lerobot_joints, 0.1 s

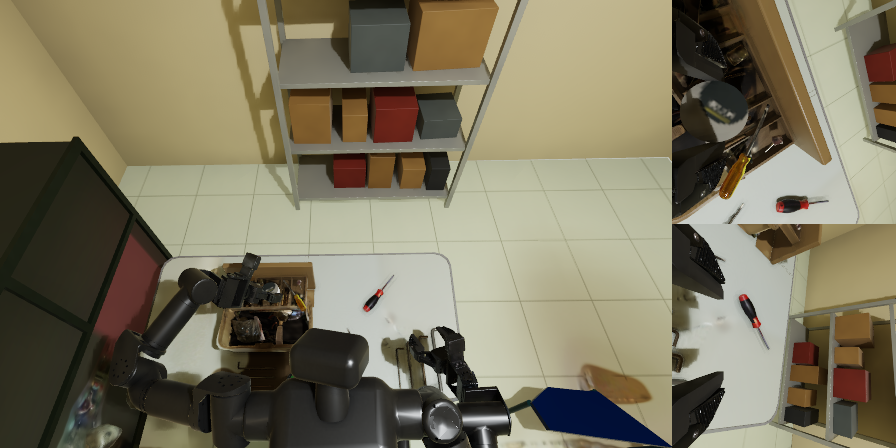R joints 63 -16 -41 -159 -39 35 17, 288 -289 202, 83 27 -48, 28 -96 -6, 82. L joints -43 69 -35 -114 105 68 22, 438 235 178, 37 -37 -85, -47 -86 17, 68. Camera -112 -24 1392, 57 2 -82, 0 -100 -2
{"right_j1.pos": 62.8, "right_j2.pos": -16.2, "right_j3.pos": -40.7, "right_j4.pos": -159.1, "right_j5.pos": -39.2, "right_j6.pos": 35.0, "right_j7.pos": 16.8, "right_grip.pos": 100, "left_j1.pos": -43.1, "left_j2.pos": 68.9, "left_j3.pos": -34.8, "left_j4.pos": -113.7, "left_j5.pos": 105.4, "left_j6.pos": 67.7, "left_j7.pos": 21.7, "left_grip.pos": 82}

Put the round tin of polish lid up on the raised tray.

{"right_j1.pos": 63.4, "right_j2.pos": -18.6, "right_j3.pos": -38.2, "right_j4.pos": -158.2, "right_j5.pos": -40.3, "right_j6.pos": 32.1, "right_j7.pos": 14.8, "right_grip.pos": 100, "left_j1.pos": -46.1, "left_j2.pos": 67.1, "left_j3.pos": -34.8, "left_j4.pos": -109.9, "left_j5.pos": 110.0, "left_j6.pos": 70.5, "left_j7.pos": 22.4, "left_grip.pos": 69}
